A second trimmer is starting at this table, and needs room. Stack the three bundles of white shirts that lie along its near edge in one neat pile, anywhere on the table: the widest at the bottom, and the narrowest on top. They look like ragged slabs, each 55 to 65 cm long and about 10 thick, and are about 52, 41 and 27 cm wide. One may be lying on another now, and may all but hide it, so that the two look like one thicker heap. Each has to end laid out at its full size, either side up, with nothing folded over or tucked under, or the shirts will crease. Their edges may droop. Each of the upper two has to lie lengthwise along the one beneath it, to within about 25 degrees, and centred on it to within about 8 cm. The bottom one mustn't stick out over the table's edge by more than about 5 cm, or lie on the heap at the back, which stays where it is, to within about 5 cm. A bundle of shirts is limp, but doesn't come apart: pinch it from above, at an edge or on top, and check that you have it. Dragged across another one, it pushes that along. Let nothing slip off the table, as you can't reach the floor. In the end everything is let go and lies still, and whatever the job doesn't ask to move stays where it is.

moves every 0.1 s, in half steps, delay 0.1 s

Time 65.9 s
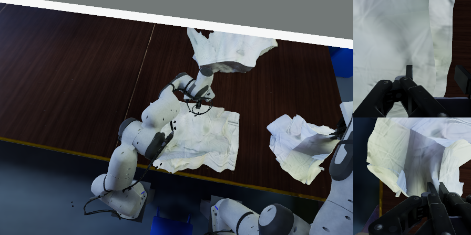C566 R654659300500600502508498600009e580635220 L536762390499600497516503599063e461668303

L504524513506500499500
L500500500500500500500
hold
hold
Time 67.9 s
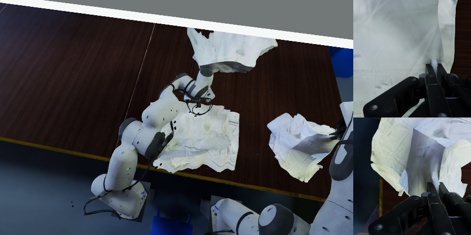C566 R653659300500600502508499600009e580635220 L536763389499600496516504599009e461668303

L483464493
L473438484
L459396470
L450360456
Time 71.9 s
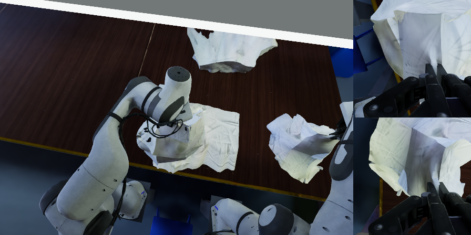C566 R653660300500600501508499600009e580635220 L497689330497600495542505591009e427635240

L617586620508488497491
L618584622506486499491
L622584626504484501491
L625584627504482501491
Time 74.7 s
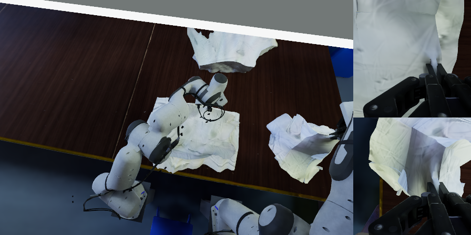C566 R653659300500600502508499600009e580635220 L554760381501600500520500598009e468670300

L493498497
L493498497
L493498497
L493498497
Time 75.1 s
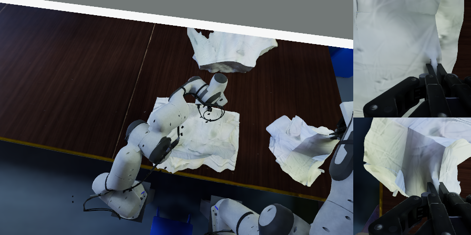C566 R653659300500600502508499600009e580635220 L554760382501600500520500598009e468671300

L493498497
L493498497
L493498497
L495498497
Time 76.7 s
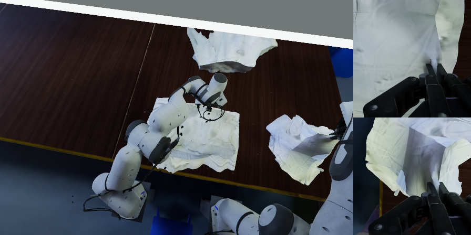C566 R653659300500600501508499600009e580635220 L553759381500600500520500598009e467670300

hold
hold
hold
hold
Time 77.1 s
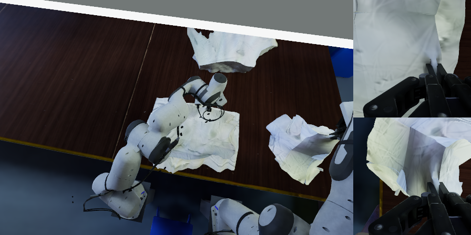C566 R653659300500600501508499600009e580635220 L552760381500600500520500598009e467670300

hold
hold
hold
hold
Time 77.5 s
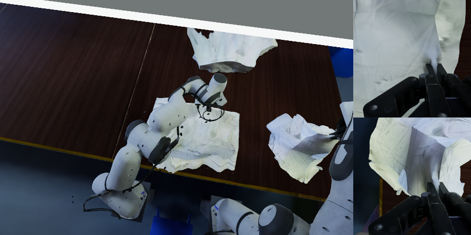C566 R653659300500600501508499600009e580635220 L552760381500600500520500598009e467670300

hold
hold
hold
hold
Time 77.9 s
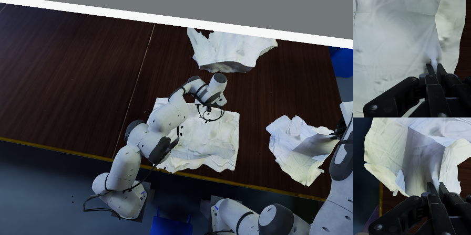C566 R653659300500600501508499600009e580635220 L553760381500600500520500598009e467670300

hold
hold
hold
hold
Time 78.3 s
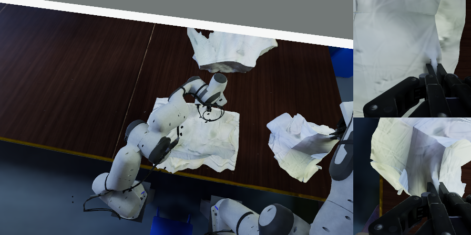C566 R653659300500600501508499600009e580635220 L553760381500600500520500598009e467670300

hold
hold
hold
hold
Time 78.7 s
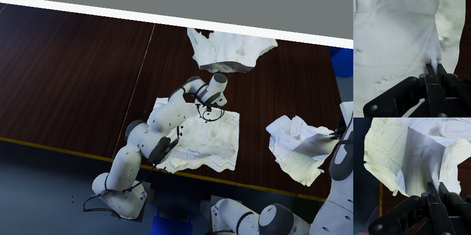C566 R653659300500600501508499600009e580635220 L553760381500600500520500598009e467670300

hold
hold
hold
hold
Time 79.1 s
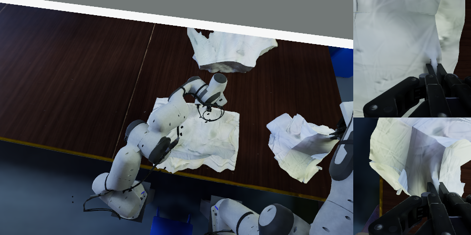C566 R653659300500600501508499600009e580635220 L553760381500600500520500598009e467670300

hold
hold
hold
hold
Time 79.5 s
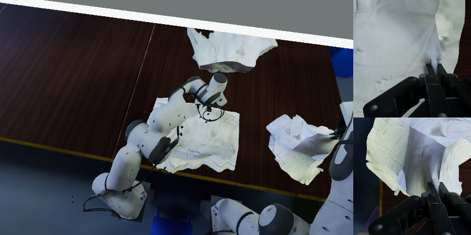C566 R653659300500600501508499600009e580635220 L553760381500600500520500598009e467670300

hold
hold
hold
hold
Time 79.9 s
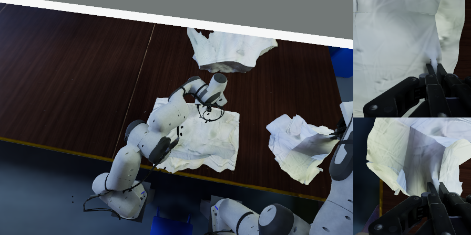C566 R653659300500600501508499600009e580635220 L553760381500600500520500598009e467670300

hold
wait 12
L500500502500500500540
L500498502500500500540
L500496502500500500540
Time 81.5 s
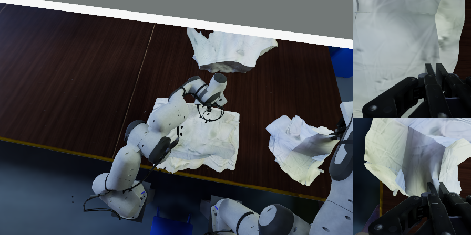C566 R653659300500600501508499600009e580635220 L553760381500600500520500598016e467670300

L500492500500500500540
L500482500500500500532
L500474500500500500523
L500446498498500502514
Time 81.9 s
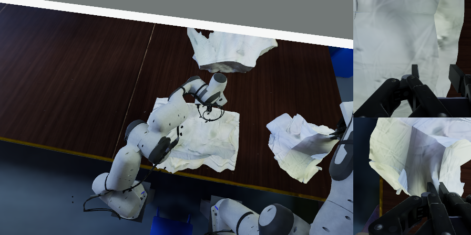C566 R653659300500600501508499600009e580635220 L553759381501600500520500598053e467670300

L497424496498502502505
L493392493
L490372491
L467370483
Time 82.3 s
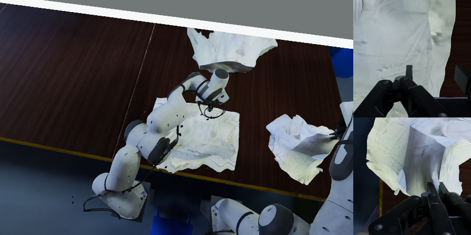C566 R653659300500600501508499600009e580635220 L554746382502600501519499598063e466667298

L445378477499500504500
R488500500 L401396464497498505500
R478500500 L364412452497494505500
R447502501 L325434436495490505500
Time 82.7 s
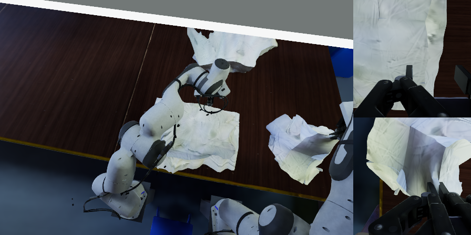C566 R653659300500600501508499600009e580635219 L548730381502600502517498599063e461660294

R421502499 L303450423495488505500
R378506496 L291464415497486505500
R344510491498502502491 L289476411501484504500
R312514489 L290482409503482504500
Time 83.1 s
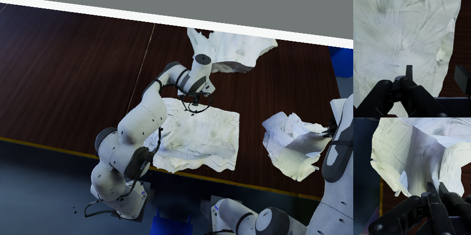C566 R643659302500600500508500600009e577635217 L523721375501600499509501600063e448646282

R293518488499502504491 L292484409502480502500
R285522487497504505491 L295484410502480502500
R285526485497504505491 L299484412502478500500
R289528486497504505491 L303482415502478500500
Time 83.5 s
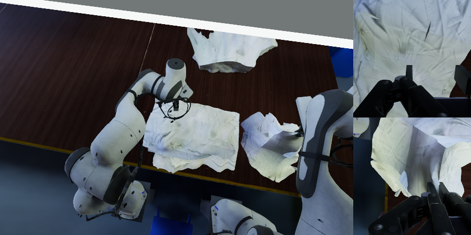C566 R610659303500600497508503600009e569636208 L489716364500600498495502600063e434637260

R293528488 L308482416504480499500
R307526487498504502491 L310482416504480499500
R320524487500504500491 L312480416502480500500
R342522486 L314480415500482500500
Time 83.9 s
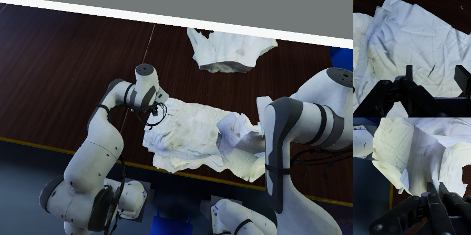C566 R580660304501600495508505600009e563638202 L461713355501600500481500598063e425635242

R360520487502504500491 L314480415500484502500
R389518488 L323480422501486504500
R407516489502506502491 L334482426499490504500
R434514491503506504491 L355484433499492504500
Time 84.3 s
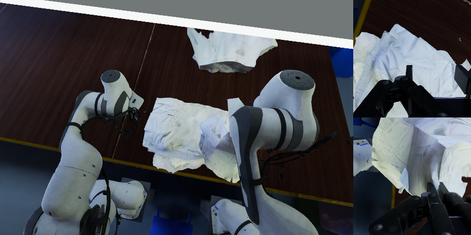C566 R562661303503600496508504600009e560639200 L434709346503600501470500596063e421638227

R452512492503504504491 L371486442499496504500
R470510493503504506491 L396490450497498507500
R481510495503504506491 L414492458497500507500
R487510494503504506491 L438496466497502507500
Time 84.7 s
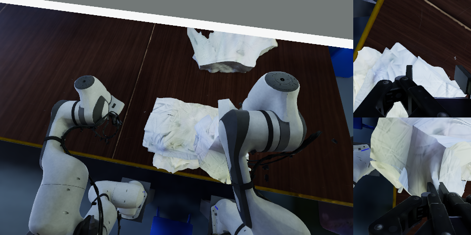C566 R557662303503600496509504600009e559639199 L417707340503600502466499594063e419640220

R487510496503504506491 L453498473497502505500
R487510496503504506491 L468500479495504505500
R487510496503502506491 L479500483495504507500
R491508495 L483500485495506507500
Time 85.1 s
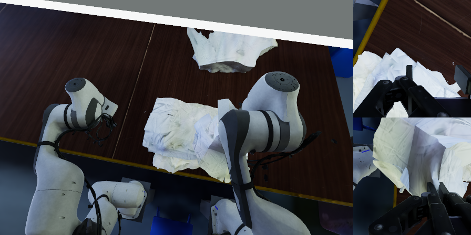C566 R557662303502600496509504599009e559639199 L413707338503600502465499594063e419641218

R495506497 L486500486495506507500
R499504496 L486500486495506507500
L486500486495504507500
L490498489497504505500
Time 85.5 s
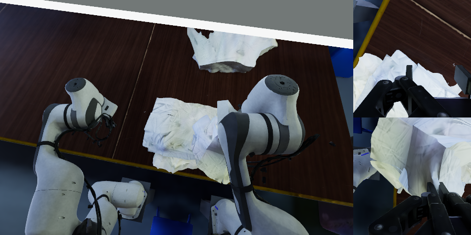C566 R556663302501600497510503599009e559639197 L412707338502600501466500594063e419641217

L495498493
L497498496
hold
hold
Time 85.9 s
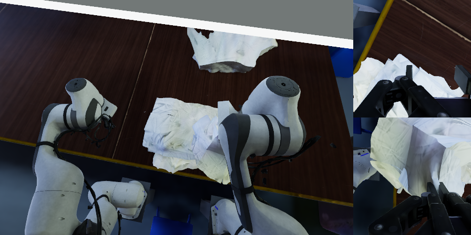C566 R556663302501600497510503599009e559640197 L411707337500600500467500594063e419641217

hold
hold
hold
hold
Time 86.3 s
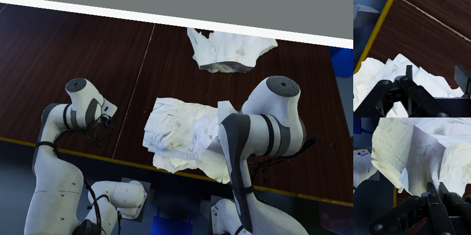C566 R556663302501600497510503599009e559640197 L411707337500600500467500595063e418641217

hold
hold
hold
hold
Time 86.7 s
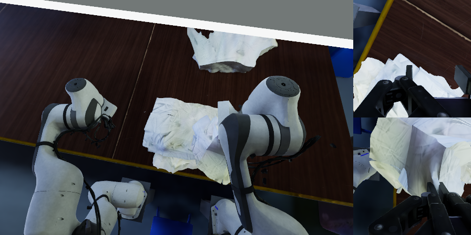C566 R556663302501600497510503599009e559640197 L411707337500600500467500595063e418641217

hold
hold
hold
hold
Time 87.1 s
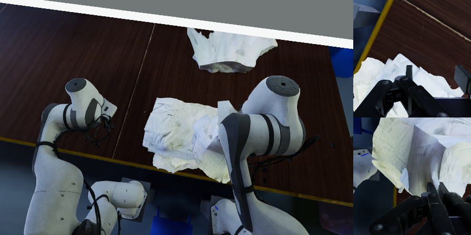C566 R556663302501600497510503599009e559639197 L411707337500600500467500595063e418641217

hold
hold
hold
hold
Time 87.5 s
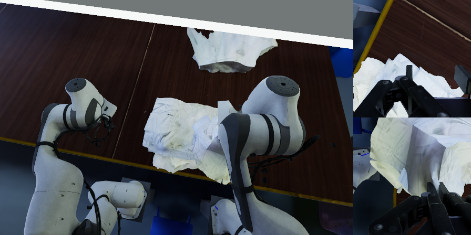C566 R556663302501600497510503599009e559639197 L411707337500600500467500595063e418641217

hold
hold
hold
hold
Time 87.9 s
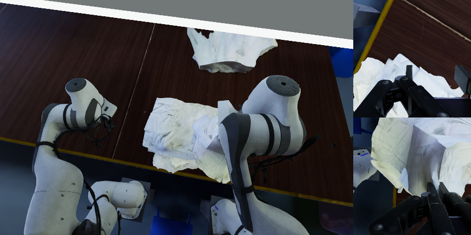C566 R556663302501600497510503599009e559639197 L411707337500600500467500595063e418641217

hold
hold
hold
hold
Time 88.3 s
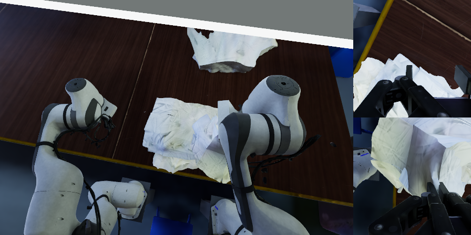C566 R556663302501600497510503599009e559639197 L411707337500600500467500595063e418641217

hold
hold
hold
hold
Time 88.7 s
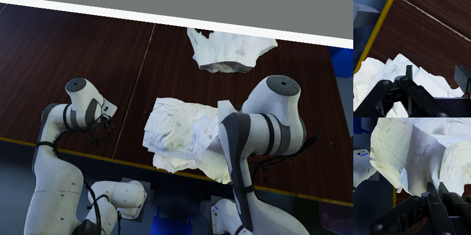C566 R556663302501600497510503599009e559639197 L411707337500600500467500595063e418641217

hold
hold
hold
hold
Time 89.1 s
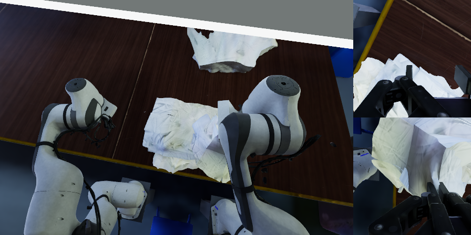C566 R556663302501600497510503599009e559639197 L411707337500600500467500595063e418641217

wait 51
R497506507
R494514511
R485534529
R477554544
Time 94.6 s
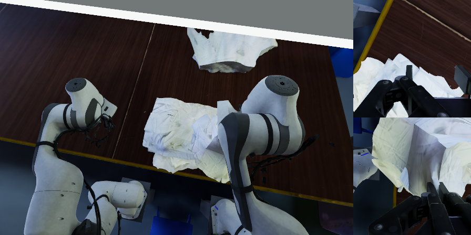C566 R555663302501600497510503599009e559639198 L411707337500600500467500594063e418641217

R463582571502502502491
R454600587
R442608601505506503491
R434608606505506505491
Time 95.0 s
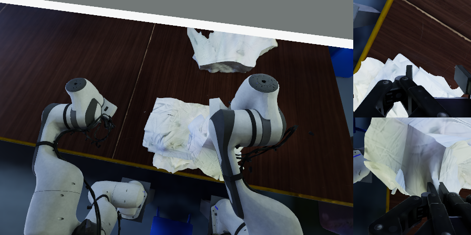C566 R550675313503600498507502600009e559638203 L411707337500600500467500594063e418641217

R427600611505508505491
R424594614503508506491
R424592614503508506491
R424590616503508504491
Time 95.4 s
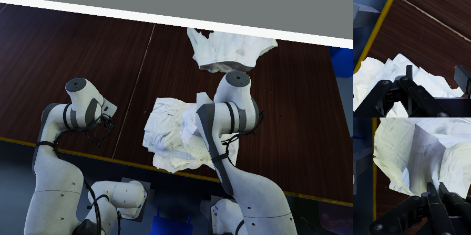C566 R541687327502600500507499600009e560637212 L411707337500600500467500594063e418641217

R422590616501506504491
R418590617501506504491
R416594617499506506491
R414598616499506506491
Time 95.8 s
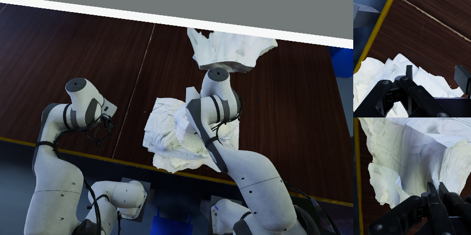C566 R532702345503600502507497600009e566637230 L411707337500600500467500594063e418641217

R411604614497506507491
R407610611497506507491
R406618603497506507491
R407624597497506507491
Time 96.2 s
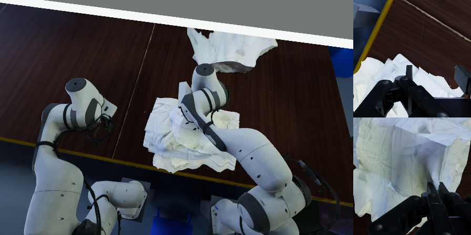C566 R526713359503600503508497600009e571640247 L411707337500600500467500594063e418641217

R414622583497506507491
R422618570497506507491
R432602556497506505491
R438586543496504503491
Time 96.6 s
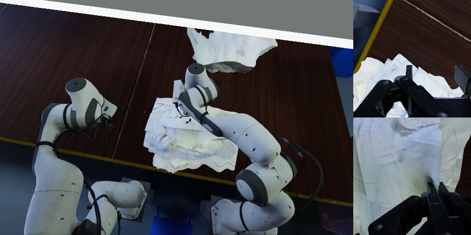C566 R519731372501600502509498600009e573649265 L411707337500600500467500594063e418641217

R444564530
R446550519
R453536510
R458528503
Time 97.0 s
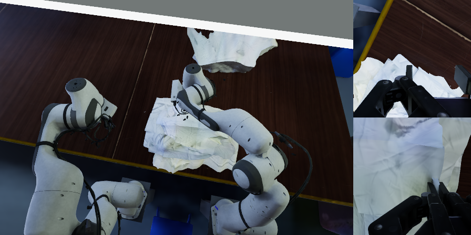C566 R516736376500600501509499600009e573654271 L411707337500600500467500594063e418641217

R461522498
R463522496
R463522494
R466522493
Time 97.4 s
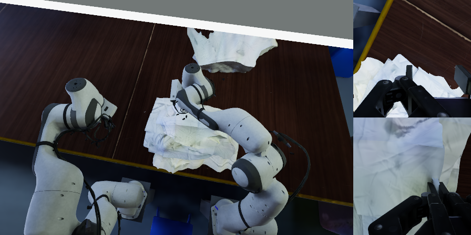C566 R515737377500600501509499600009e572655272 L411707337500600500467500594063e418641217

R475516496
R488508498
hold
hold
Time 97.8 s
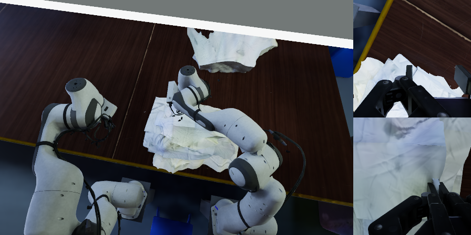C566 R511740376500600501510499600009e570656273 L411707337500600500467500594063e418641217

hold
hold
hold
hold
R502498500500500502540
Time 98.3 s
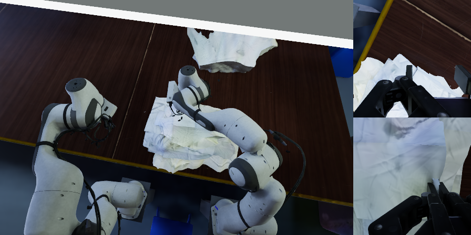C566 R511740376500600501510499599009e570656273 L411707337500600500467500594063e418641217

R502498500500500502540
R502494498500500502540
R501492494500500500540
R499484492498500500535
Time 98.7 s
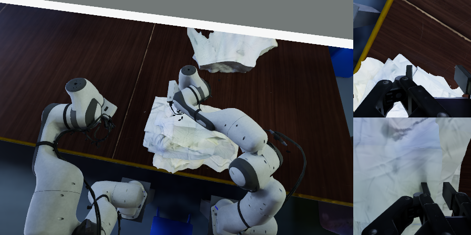C566 R511739377500600502511498599032e570656273 L411707337500600500467500594063e418641217

R499474492498500500526
R498448490498500500518
R500426488498498498509
R499396482
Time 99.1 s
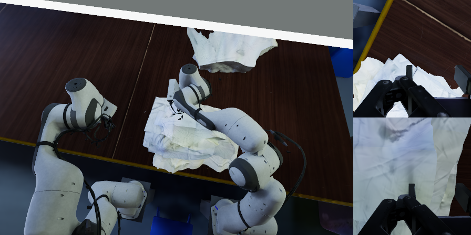C566 R512736379499600503511497599062e570656273 L411707337500600500467500594063e418641217

R498374478
R513372465494496501500
R525378455494496501500
R560396431494494501500
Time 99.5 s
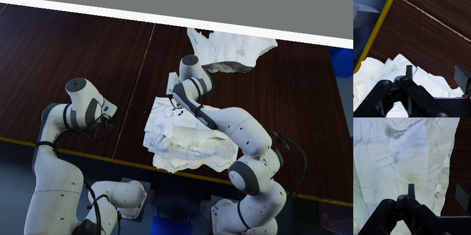C566 R513718377500600504513497599062e570653269 L411707337500600500467500594063e418641217

R589412410494494499500
R621432387496494499500
R644452365495494497500
R657472346497494494500
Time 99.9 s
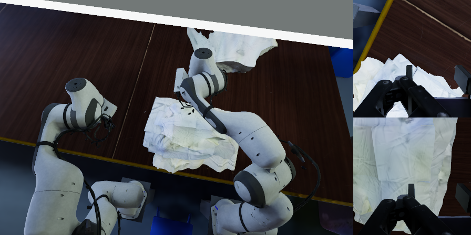C566 R523706370497600502512498599062e571646259 L411707337500600500467500594063e418641217

R662488341499496492500
R664498339501498494500
R662504339501498494500
R660504340
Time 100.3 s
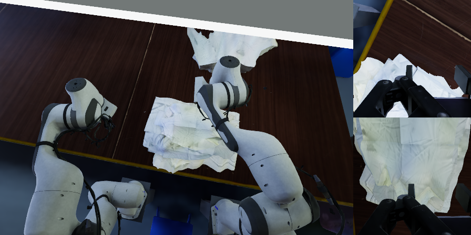C566 R545701353498600500510500599062e570637236 L411707337500600500467500594063e418641217

R656504342
R649504346
R643504349
R630506355
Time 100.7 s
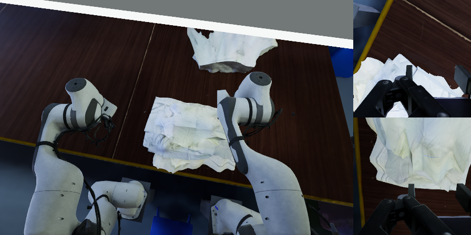C566 R572699332501600501511499599062e565636213 L411707337500600500467500594063e418641217

R617506363
R599506378498494502500
R585506391498494502500
R570508407
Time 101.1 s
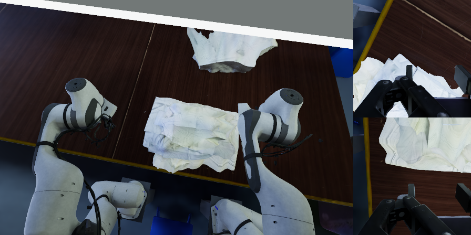C566 R588698318500600502511498599062e561638201 L411707337500600500467500594063e418641217

R560508419
R544510436
R532510448496496499500
R519510458496496499500
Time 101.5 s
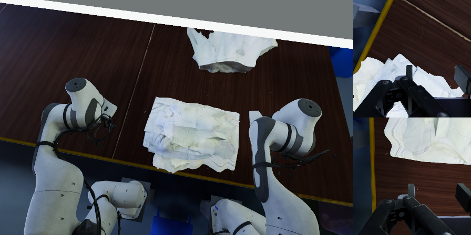C566 R596698311499600504510496599062e560640196 L411707337500600500467500594063e418641217

R513510465494496499500
R509510470494496499500
R508510472494496499500
R508510472494496499500
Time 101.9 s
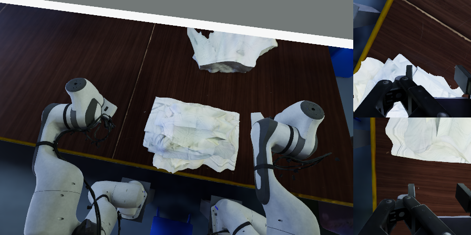C566 R597698309499600504510496599062e559640195 L411707337500600500467500594063e418641217

R508510472494496499500
R506508477
R505504483
R502500489
